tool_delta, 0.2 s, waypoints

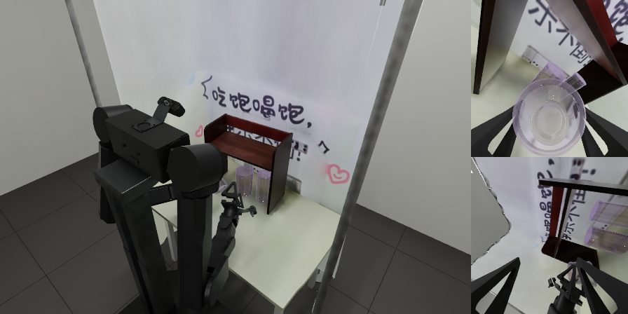R 3 794 912, 22 -33 92, 25 93 28, 90. L -104 892 1099, 76 19 63, 58 -63 -51, 79. Camera 1050, 0 56 83, 100 0 0

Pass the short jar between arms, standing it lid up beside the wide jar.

R500500500500500500501 L488485510512499512459
